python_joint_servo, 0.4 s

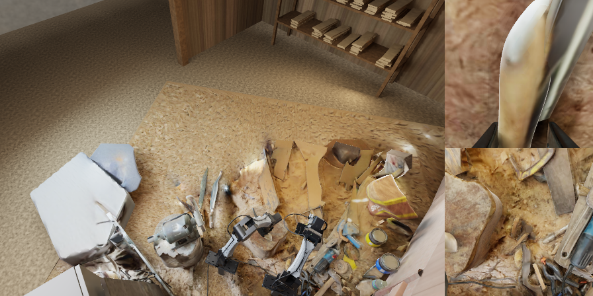R joints -13 77 97 -83 -5 -10, 275 -240 329, 47 -1 -88, -2 -100 0, 98. L joints -36 116 74 -49 -3 -95, 294 -3 21, 2 6 -100, 86 -51 -1, 32. Camera -429 22 1846, 57 23 -79, 37 -93 0
right.servo_j([-0.219, 1.337, 1.697, -1.451, -0.092, -0.182])
right.gripper.move(0.098)
left.servo_j([-0.620, 2.018, 1.291, -0.858, -0.060, -1.655])
left.gripper.move(0.032)

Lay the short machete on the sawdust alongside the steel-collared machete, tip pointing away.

left.servo_j([-0.618, 1.984, 1.316, -0.913, -0.049, -1.648])
left.gripper.move(0.000)
